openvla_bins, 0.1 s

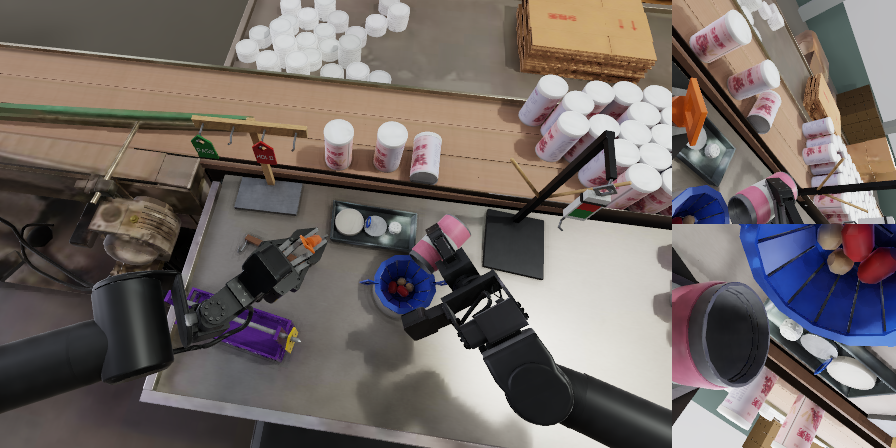R 206 33 726, -13 -56 82, -57 -63 -53, 63. L -38 30 629, 64 -47 61, 62 78 -5, 18. Camera 785, 0 -43 -90

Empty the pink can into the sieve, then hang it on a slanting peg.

127 128 127 135 135 125 52 123 119 136 115 120 111 0
